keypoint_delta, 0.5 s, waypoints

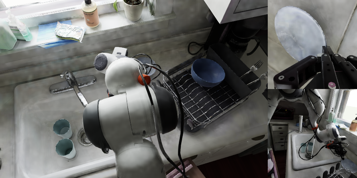R -7 935 649, 37 81 45, -78 54 -33, 3. Camera 993, 0 87 49, 100 0 0

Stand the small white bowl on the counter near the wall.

R503520507499500500506496504
